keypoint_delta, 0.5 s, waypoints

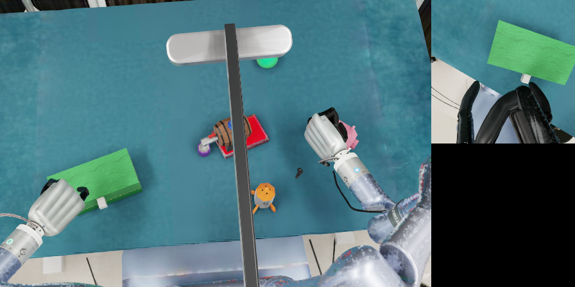R 288 1206 512, 41 68 61, -85 4 53, 28, tips -10 94 117, -24 120 144, -25 78 85, -39 80 71, -56 81 63. L -339 1157 300, -3 99 14, 78 -7 62, 74, tips 38 79 134, 53 144 142, 40 78 77, 54 79 64, 69 81 54. Camera 1331, 0 94 35, 100 0 0

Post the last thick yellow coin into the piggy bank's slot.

R525445511554499440490520502t497492512i500517502m500500500 L500500500505500503495500497t500501499i500499500m500500500
